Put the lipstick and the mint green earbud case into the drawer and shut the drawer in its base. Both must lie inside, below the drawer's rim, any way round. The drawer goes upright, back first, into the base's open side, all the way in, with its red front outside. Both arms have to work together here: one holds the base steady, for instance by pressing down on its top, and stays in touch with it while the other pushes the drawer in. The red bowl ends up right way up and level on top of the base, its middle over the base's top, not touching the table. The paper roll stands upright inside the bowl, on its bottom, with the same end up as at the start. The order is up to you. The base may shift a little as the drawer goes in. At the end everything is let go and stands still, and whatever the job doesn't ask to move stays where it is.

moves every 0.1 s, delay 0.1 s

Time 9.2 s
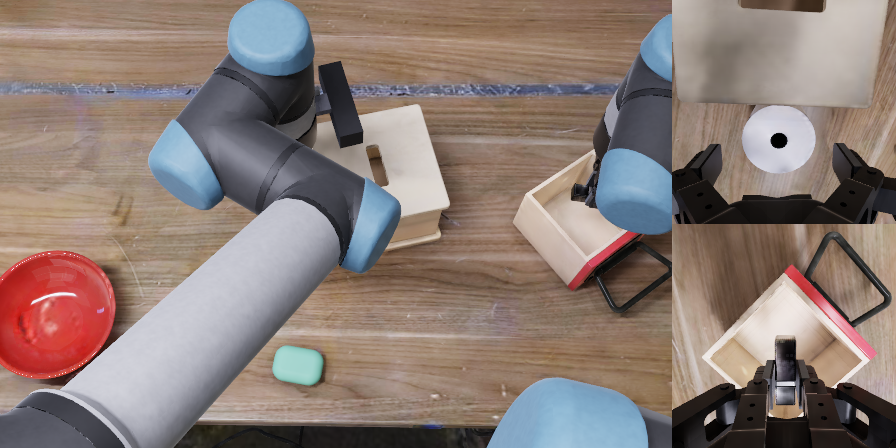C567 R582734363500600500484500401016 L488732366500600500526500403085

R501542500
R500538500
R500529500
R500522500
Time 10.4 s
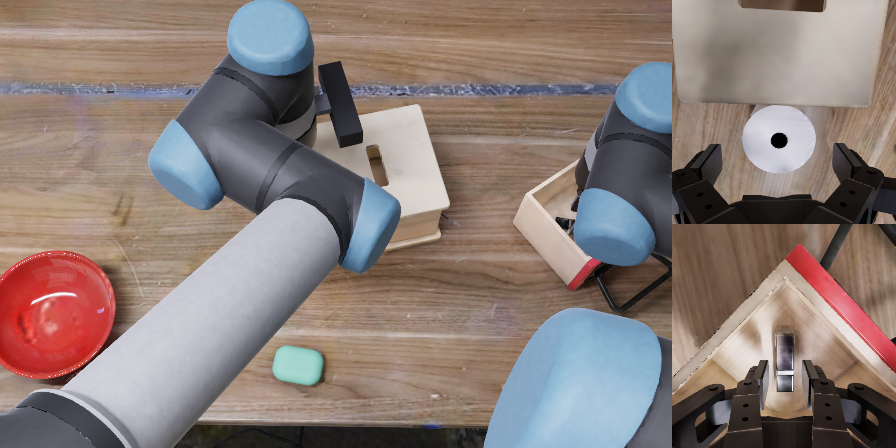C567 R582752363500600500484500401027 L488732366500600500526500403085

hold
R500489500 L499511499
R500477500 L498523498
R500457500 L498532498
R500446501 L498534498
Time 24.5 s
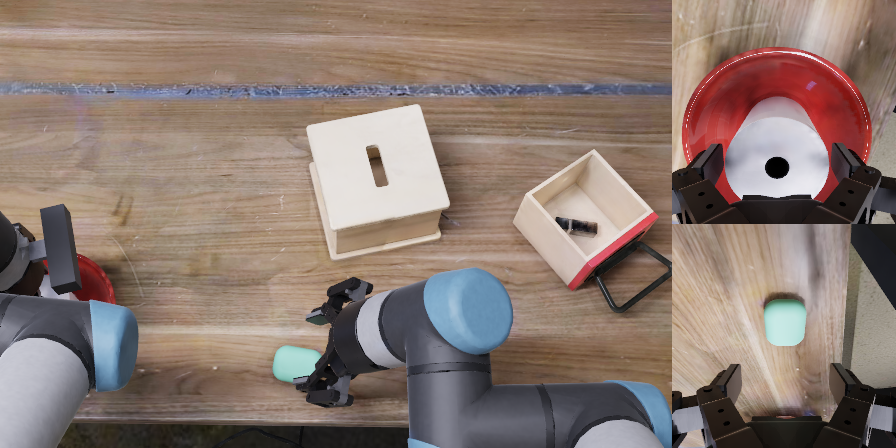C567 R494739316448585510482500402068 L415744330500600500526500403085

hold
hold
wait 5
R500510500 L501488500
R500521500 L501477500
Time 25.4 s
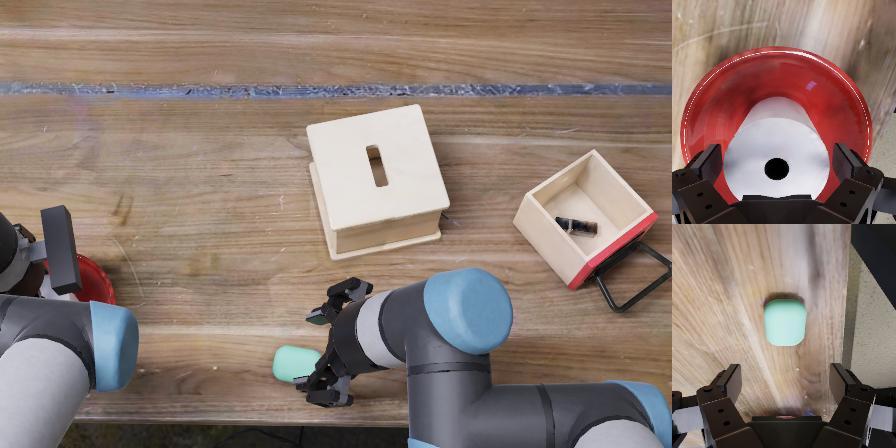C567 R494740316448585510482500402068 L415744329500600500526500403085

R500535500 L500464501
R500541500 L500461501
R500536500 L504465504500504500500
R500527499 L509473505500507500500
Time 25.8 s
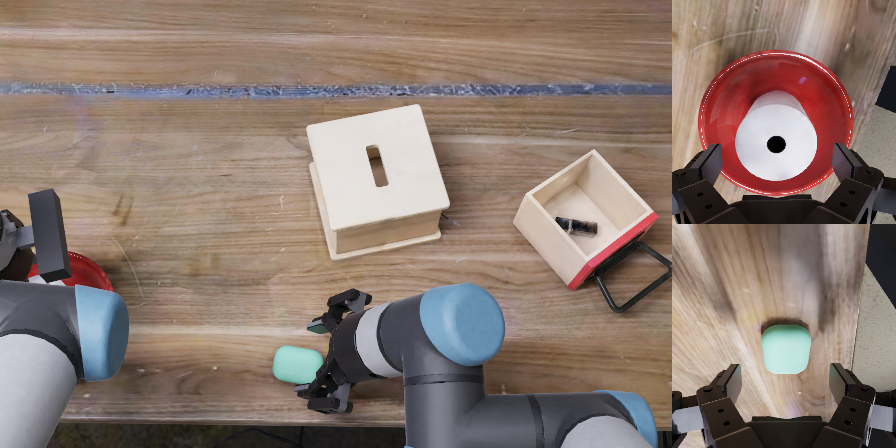C567 R494753316448585510482501402068 L415732329500600500525500403085

R500514499 L522478513500519500494
R501509499 L532478518501528500494
R501504500 L546475526501541500486
R500504500 L552474529501546500492
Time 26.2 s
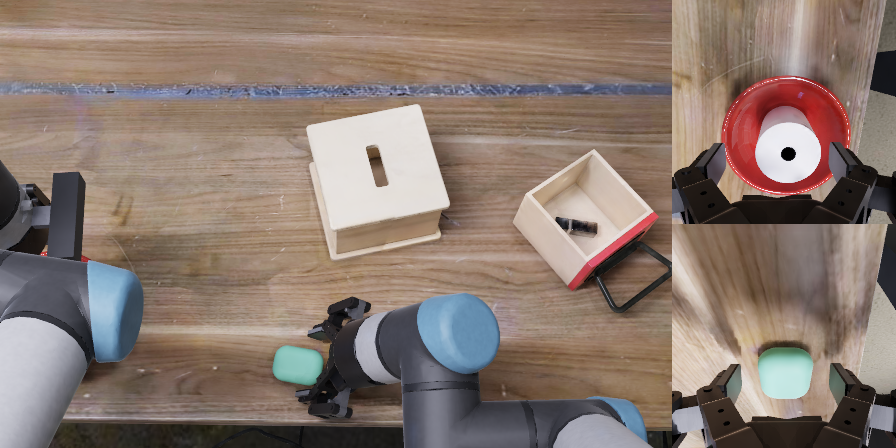C567 R494756316448585510482501402068 L425724335500600500494500400079

R500502500499500500460 L554475530500546500486
R500501500499500500460 L550477528500543500494
R501499501500500500460 L541481523500536500490
R501498502500500500460 L535484519500531500500
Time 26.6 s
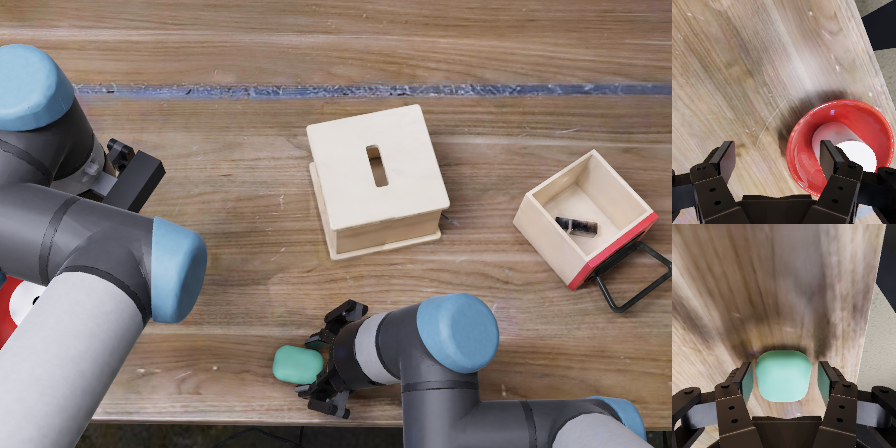C567 R494756316448585509482500402041 L443716345500600499443500418065

R501486502500500500460 L525489513500521500494
R500475501500500500460 L519491510500515500500
R501465502501500500460 L509495505501507500500
R501465502 L504497503501504500500
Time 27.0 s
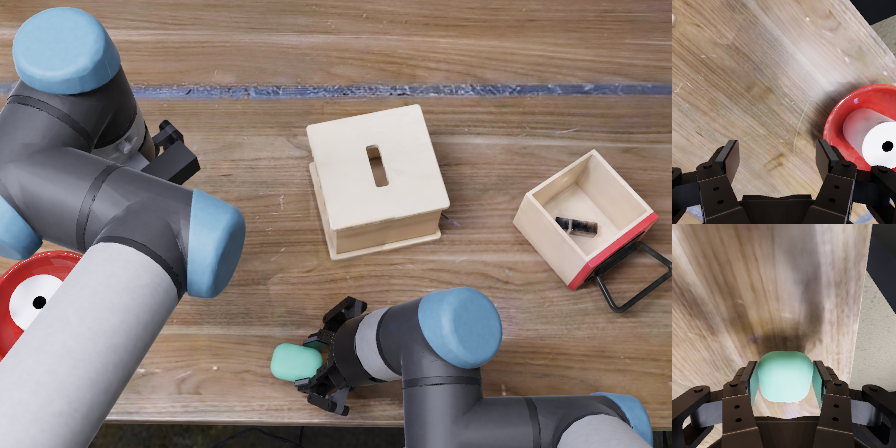C567 R494749315448585509482500402042 L450713349500600499427500432059

R501477503
R500489503
R500499502
R500499502
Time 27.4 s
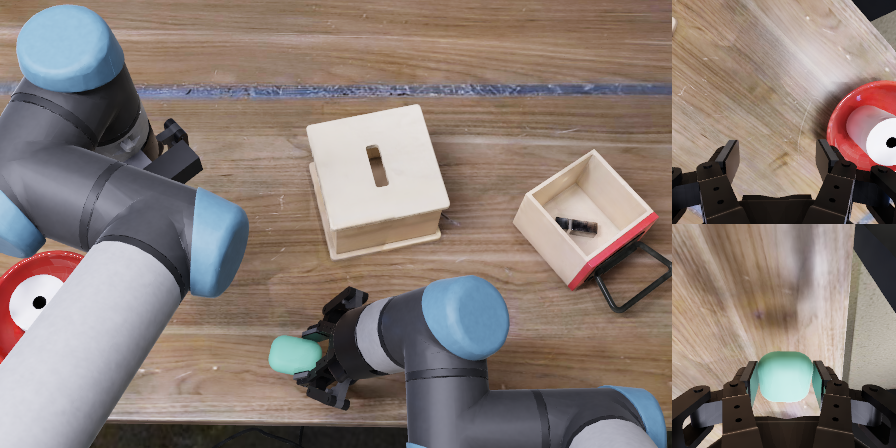C567 R494744316448585509482500402042 L450712349500600500426500433059

R501499502
R501499502
R501500502
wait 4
R508491505500500499490
R515483509499500497490
R531466517499500495490
R541456522499500493490
R554451529499500491490
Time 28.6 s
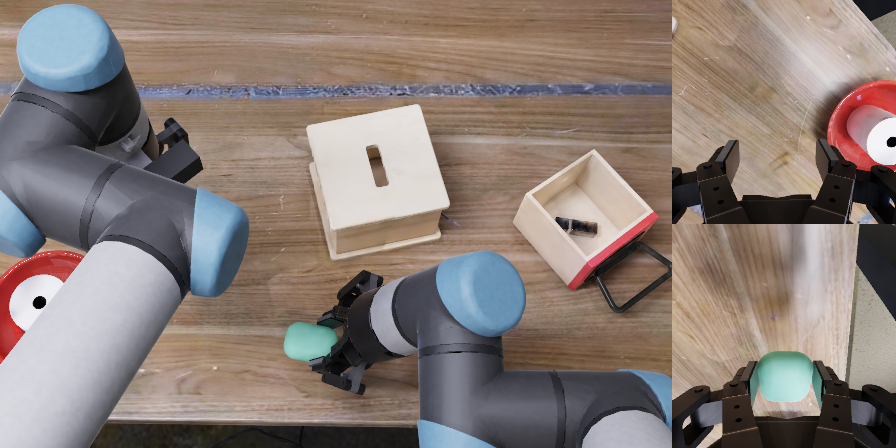C567 R503734321452588508482499402042 L450712349500600500426500433059

R559454531499499489490
R566467535498499488490
R569476536499499487490
R572490538498500487490
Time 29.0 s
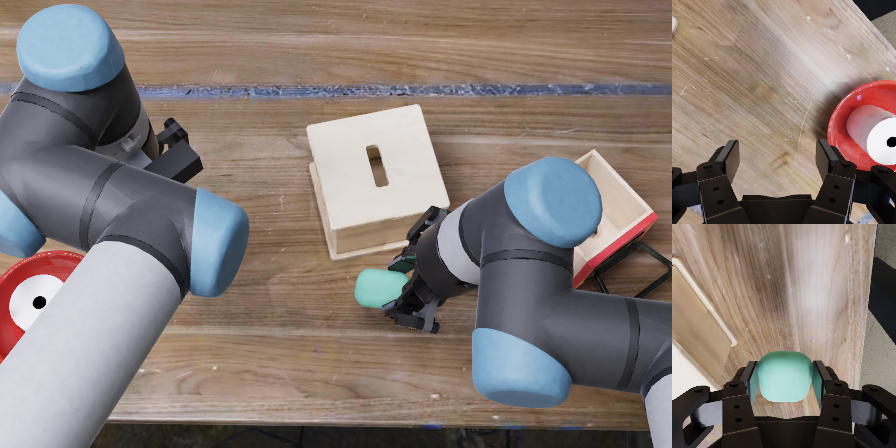C567 R525721333465594506483500401042 L450712349500600500426500433059

R573496537498500487490
R574502538497500487490
R574503537497499487490
R573506538497499487490
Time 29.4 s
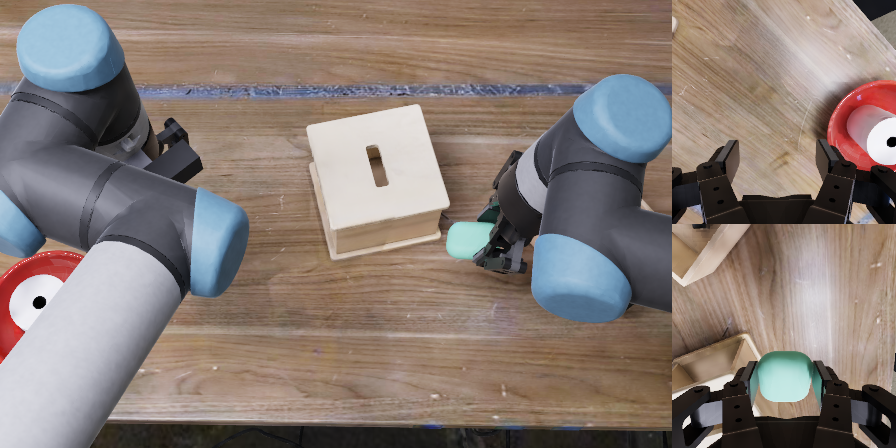C567 R551721347481598503484500401042 L450712349500600500426500433059

R572508537498500488490
R564510533498500489490
R556510528498500490490
R540509520498499493490
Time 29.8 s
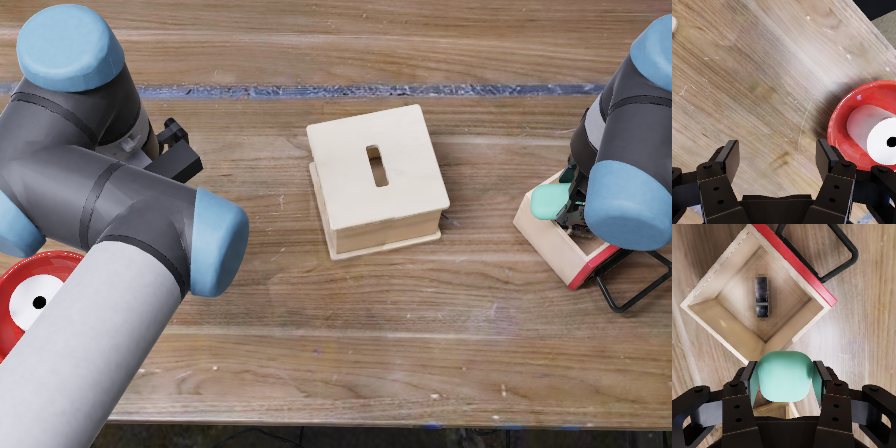C567 R575724359495600501484500401042 L450712349500600500426500433059

R530507515499500495490
R515504507
R507502504
hold
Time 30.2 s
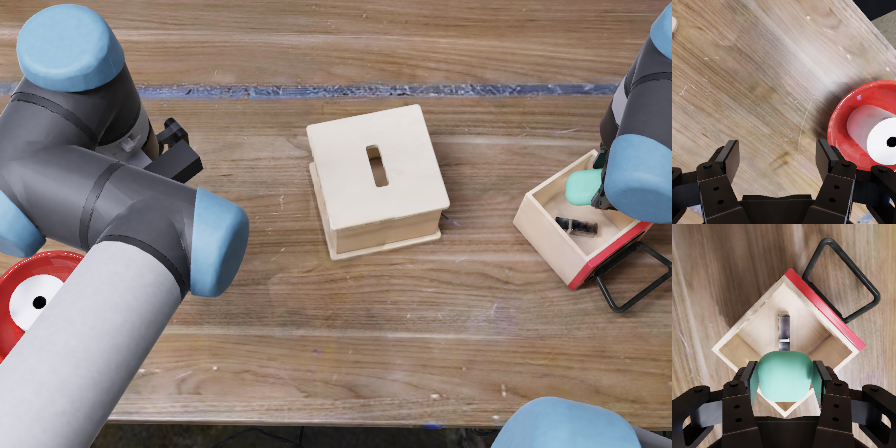C567 R582725363500600500484500401042 L450712349500600500426500433059

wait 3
R501513500
R501526500
R500543499
R500549499
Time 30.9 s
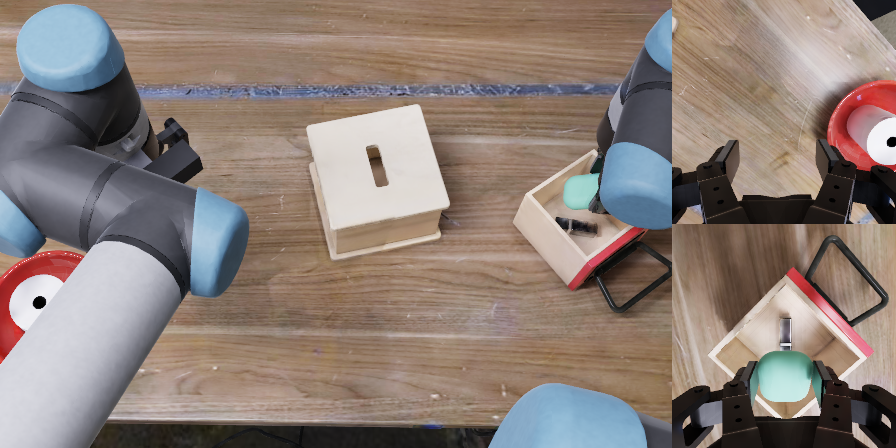C567 R582733364500600500484500401042 L450712349500600500426500433059

R500543499
R500532499
R500518498
R499511498
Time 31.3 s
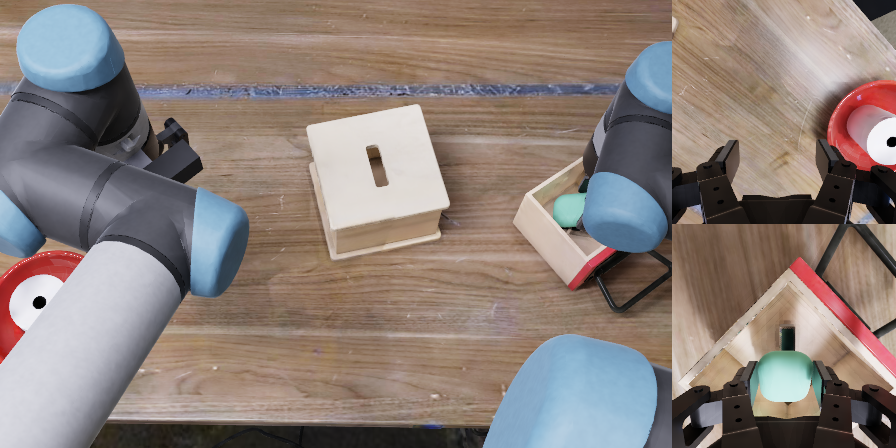C567 R582745364500600500484500401042 L450712349500600500426500433059

R500505498499500500514
R500503499499500500511
R500502499500500500511
R499501499500500500505
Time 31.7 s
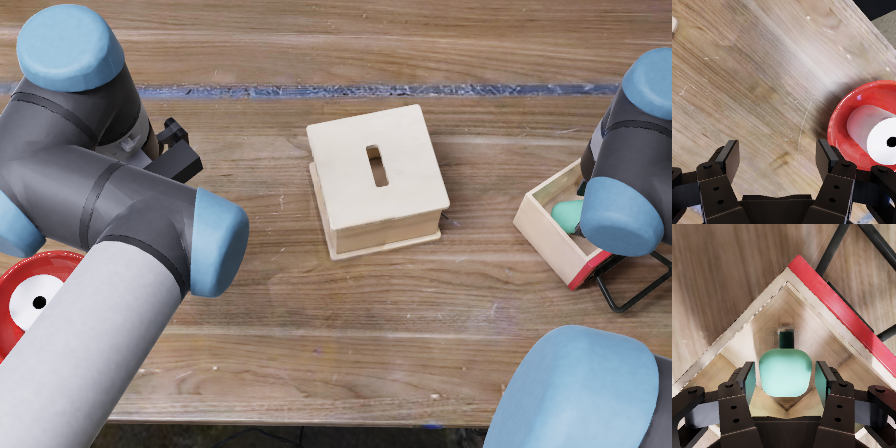C567 R582746364500600500484500401053 L450712349500600500426500433059

hold
hold
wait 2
R499489499
R499478499
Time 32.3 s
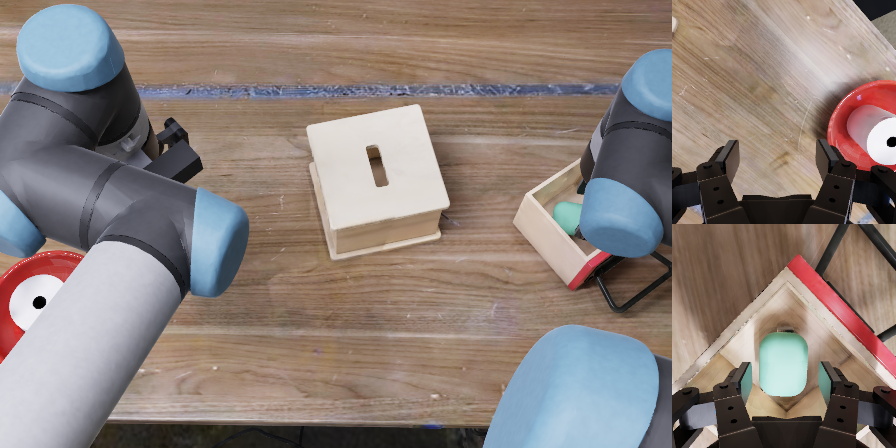C567 R582746363500600500484500401052 L450712349500600500426500433059

R500462500
R500456501
R501461501501499500500
R501471500501498500500
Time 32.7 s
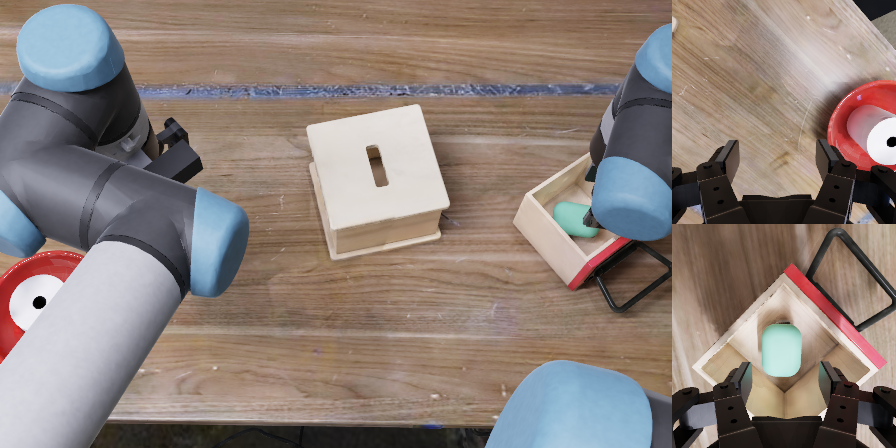C567 R582733363500600499484499401052 L450712349500600500426500433059

R504483494501488500500
R508487489500479500500
R513493482500465500490
R516496479500458500490
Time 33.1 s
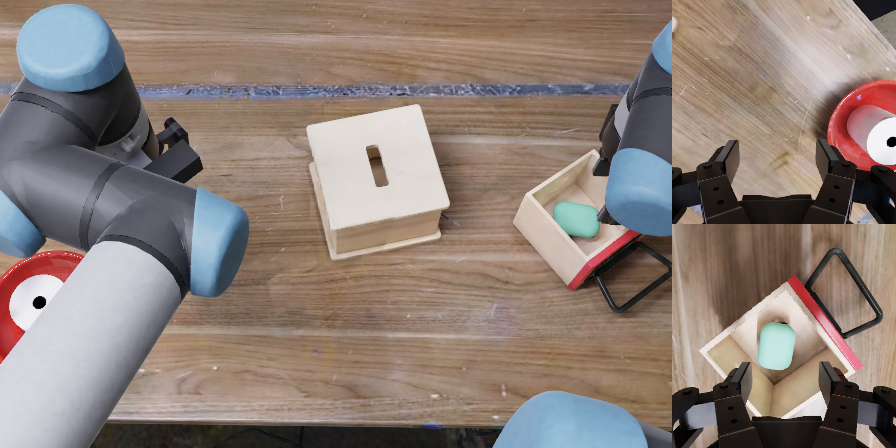C567 R584728360500600499507499400051 L450712349500600500426500433059

R516498478501459500487
R514498481501464500500
R510498486501475500494
R507499489500480500500
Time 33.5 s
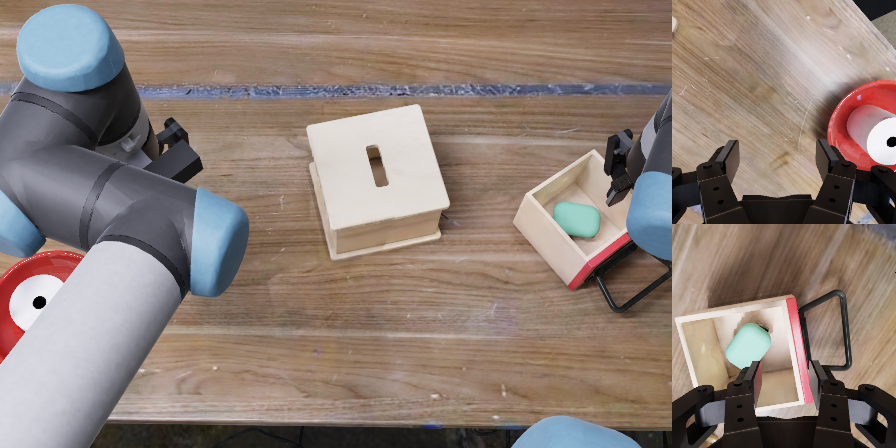C567 R589728353499600500552500415038 L450712350500600500426500433059

R504499494500491500500
R502499497500496500500
hold
hold
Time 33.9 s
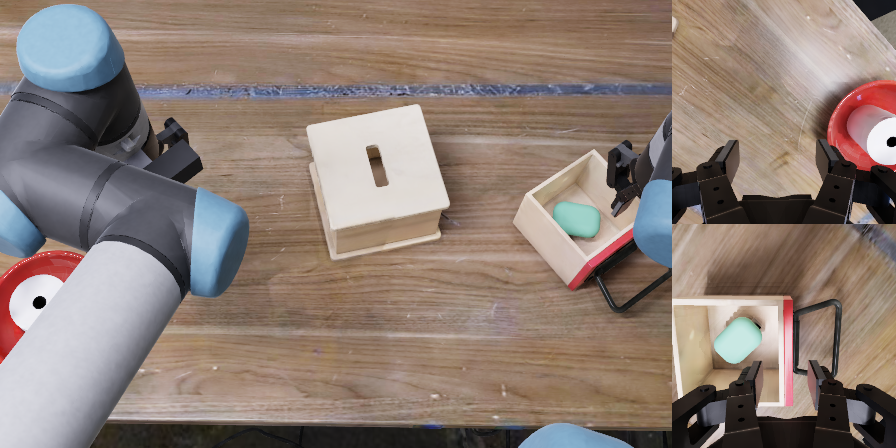C567 R590728351499600500559500419036 L450712350500600500426500433059

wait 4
R500511500
R500522500
R500532500
R500533500
R500528500
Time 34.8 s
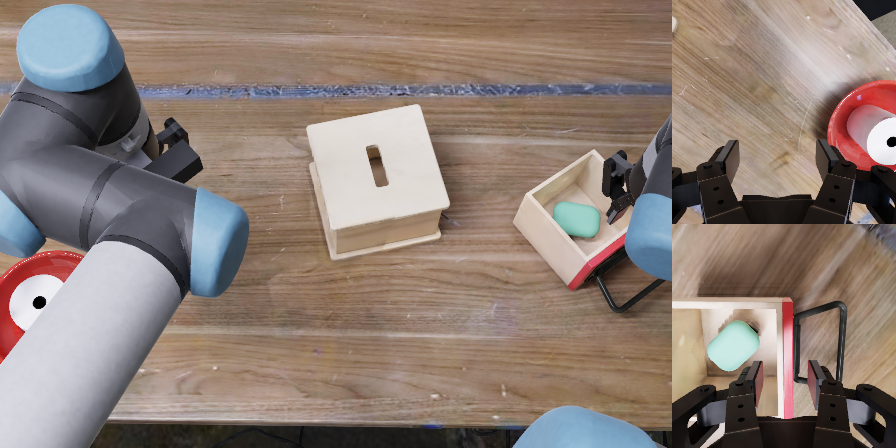C567 R590737352500600500559500419036 L450712350500600500426500433059

R500522500
R499514500
R499510500
R499505500
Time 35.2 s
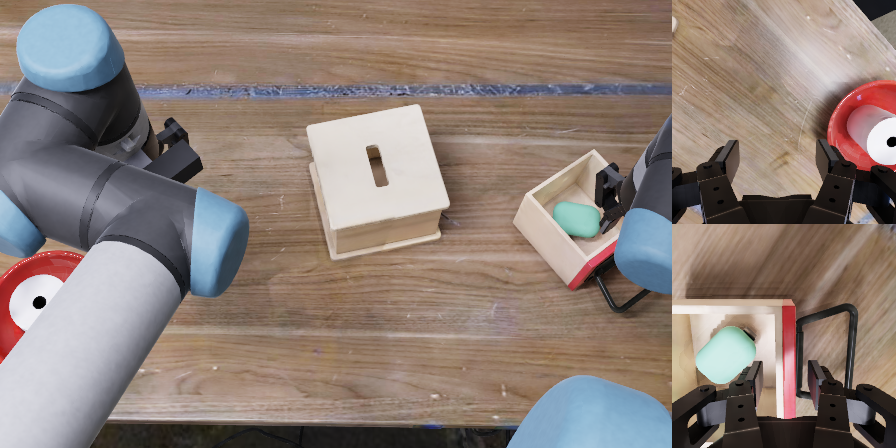C567 R590742352500600500559500419036 L450712350500600500426500433059

R499504500
R499503500
R499503500
R499503500500500500464
R500502500500500500464
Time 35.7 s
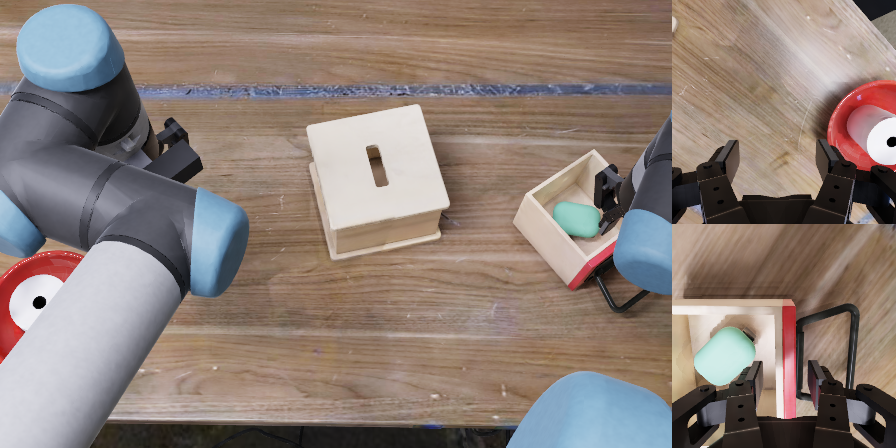C567 R590742352500600500559500419033 L450712350500600500426500433059

R500500500500500500467
R499498500500500500482
R499486500500500500484
R500474500500500500484
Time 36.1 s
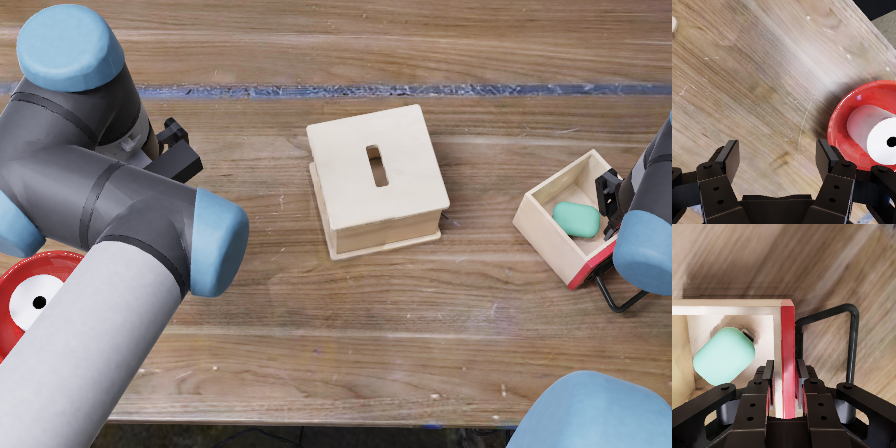C567 R590742351500600500559500419016 L450712350500600500426500433059

R500464501500500500484
R500463501
R500474502
R501487501
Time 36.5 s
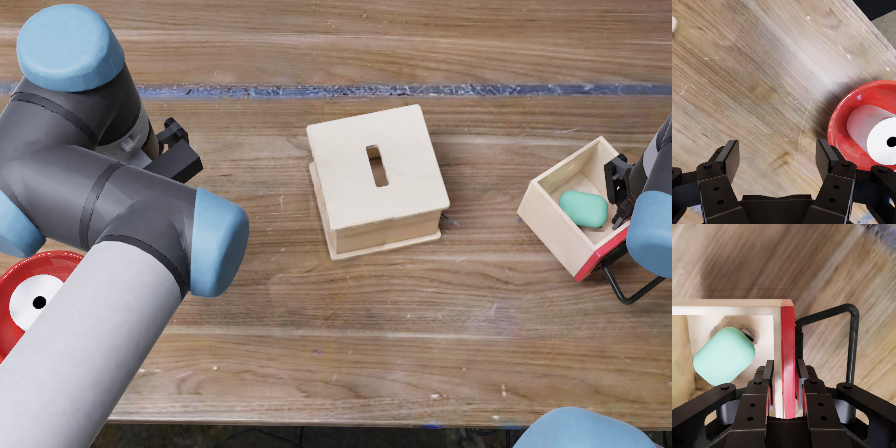C567 R590731351499600499558500419016 L450712350500600500426500433059

R501497502
R500497501
R500497502
R500497501
R500497501
R500498501
R500498501
R500498501
R500498501
R500498501
R500498501
R500498501
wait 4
R496499506500494499490 L512501504501500498500
R493499512500489498490 L523501508503500496500
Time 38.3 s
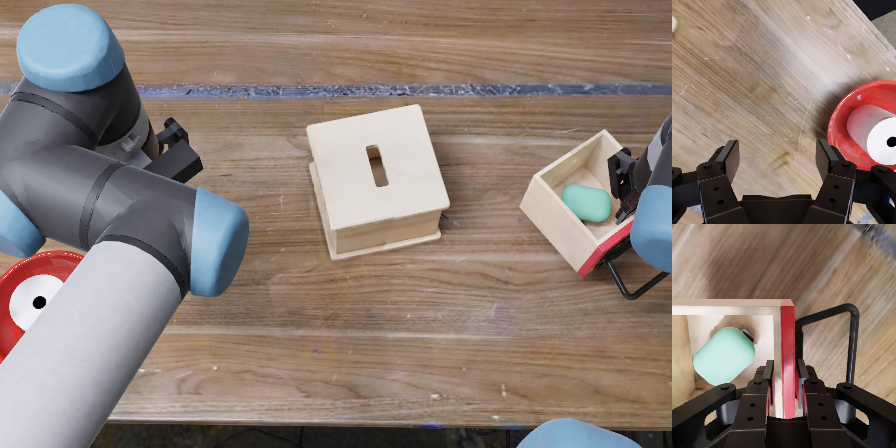C567 R590730352500600500559500420016 L451712350500600500426500433059

R485499525500476497490 L546502517507500492500
R481499533500468496490 L560503522510499489500
R475499543499458495490 L574505526512499487500
R473499547498454494490 L577505527512500486500
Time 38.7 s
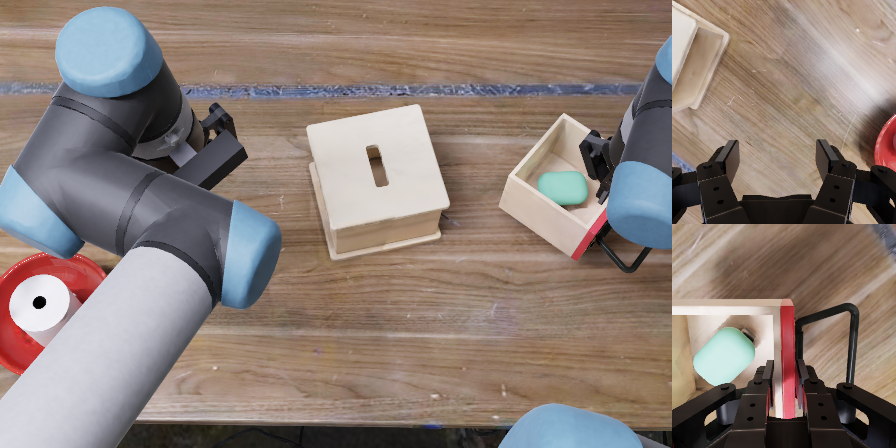C567 R583728363504600501584497446016 L470713357513598512428517433059

R472500549497453494490 L579505528512500486500
R472500547497454494490 L578506527512500486500
R476502540496462495490 L574506526511500487500
R480502534496467496490 L570506525511500487500
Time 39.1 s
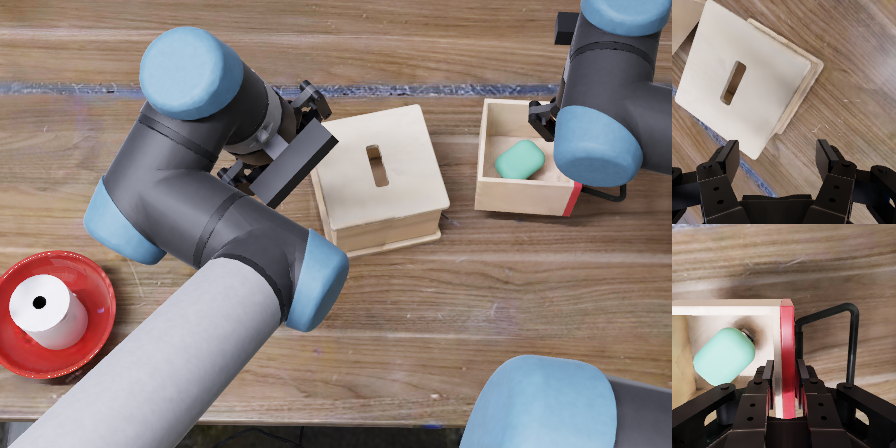C567 R573727380511599503599489500016 L498714368529592527432540438059

R484513521497479497490 L555507520508500490500
R485523513498485498490 L544509515507500492500
R488530503499494499490 L522517507503500496500
R491528500 L508525501
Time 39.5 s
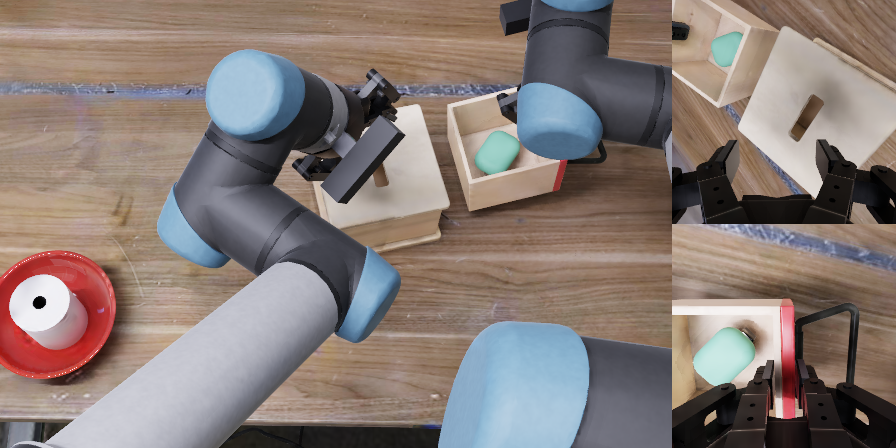C567 R567732386513599503597486522016 L515717374539585536437553443059

R496519497 L494527495
R498511498 L491525492
R500506498 L491519493
R500506498 L492516494
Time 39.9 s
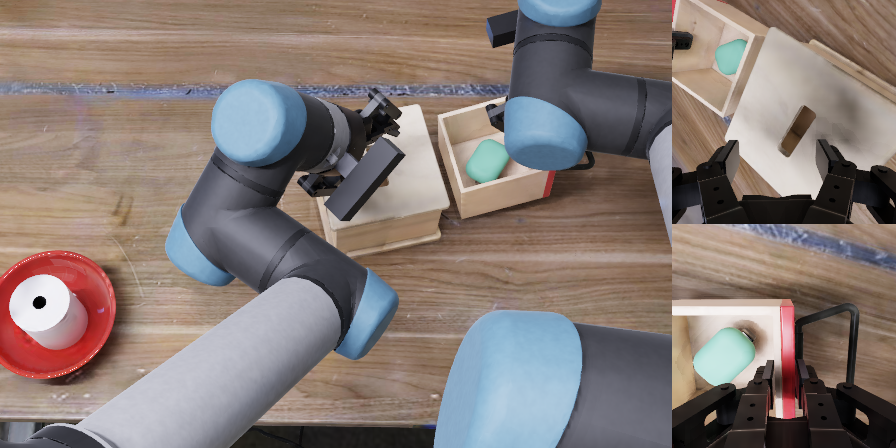C567 R566736385513599503597486522016 L513725372539585536437553443059

R500504499 L494512496
R500503499 L495510497
R500503499 L496508498
R501503499 L496507498
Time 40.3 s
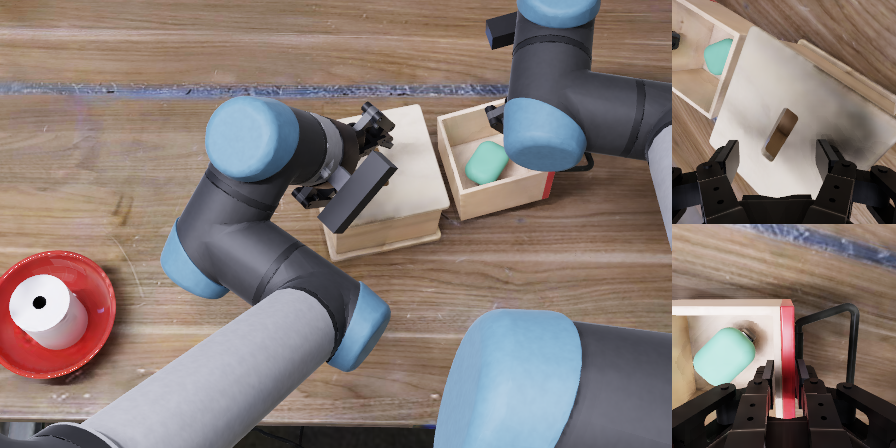C567 R566736385513599503597487522016 L512727371539585536438553443059

R501503499 L497506499
R500502499 L497505499
R500502499 L498504500
R501502500 L498504500
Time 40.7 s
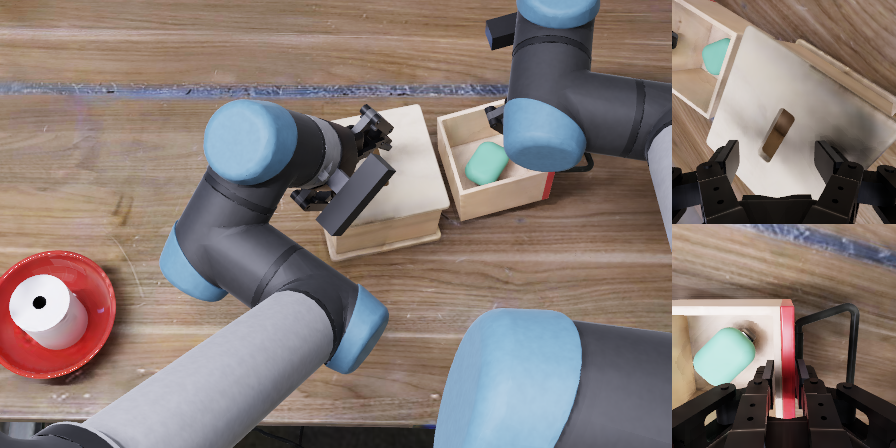C567 R566737385513599503597487522016 L511728370539585536438553443059

R501502500 L498503500
R501502500 L498503500
L498503500
L498503500
L498503500
L498503500
L499502500
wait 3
R494500498
R487500497500501501490
R484499496
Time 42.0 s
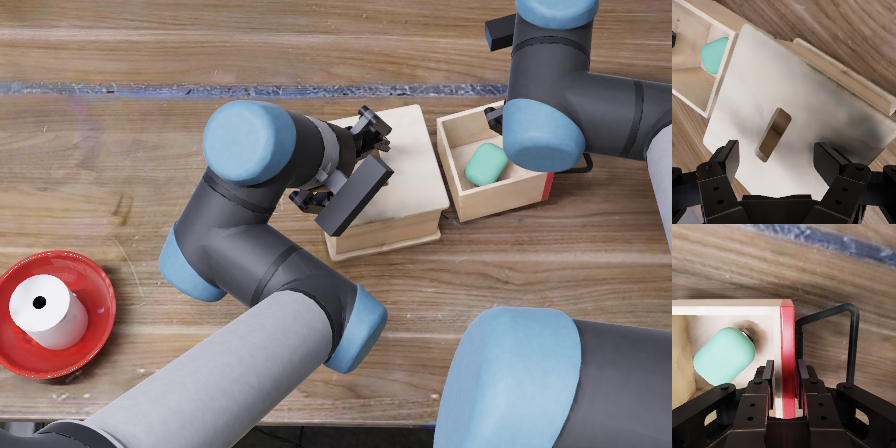C567 R565737385513599502597487522016 L511728370539585535437553442059

R485497497
R488496498500500501490
R490495498500500503490
R493498499499500505490
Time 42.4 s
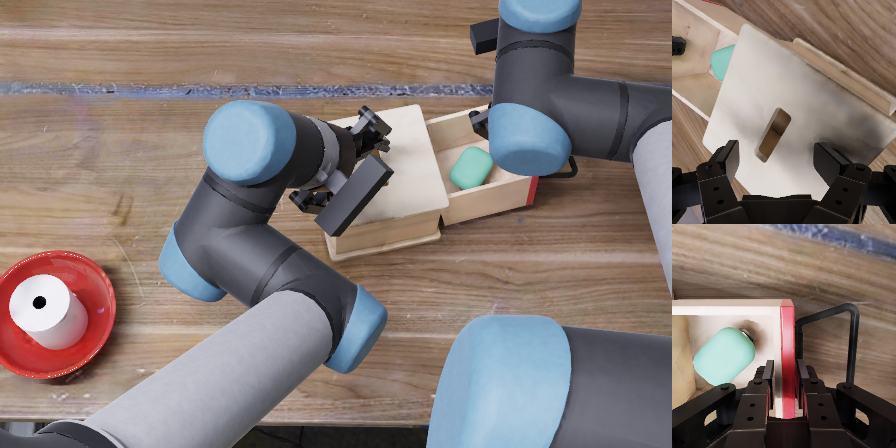C567 R561737384511599502597489521016 L511729370539585535437553442059

R494501499499500507490
R493504499499500507490
R492506499499500508490
R494505499499500505490
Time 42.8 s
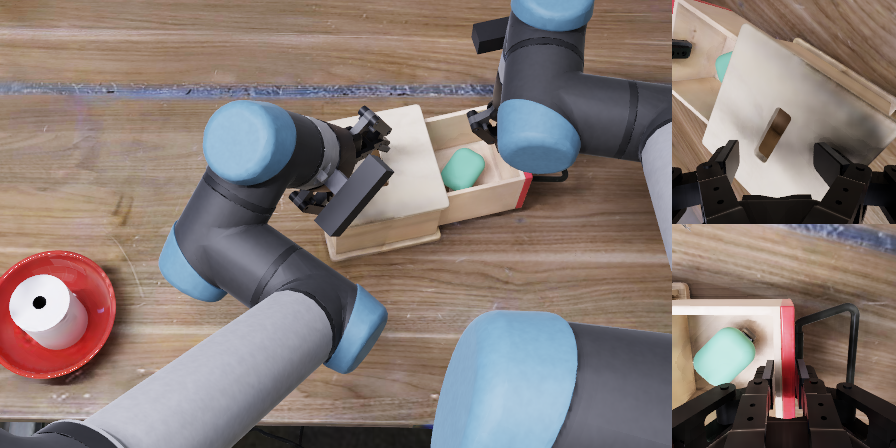C567 R558739383503600500598497521016 L511729370539585535437553442059

R497502500
R499499500
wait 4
R489499498
R479500496
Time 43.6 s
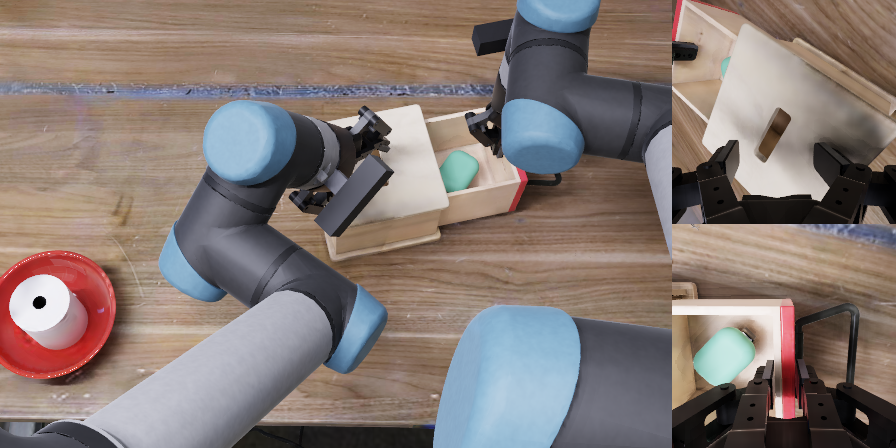C567 R557740383501600499598499521016 L511729370539585535437553442059

R469500494
R467500493500500501490
R474499495
R483498496
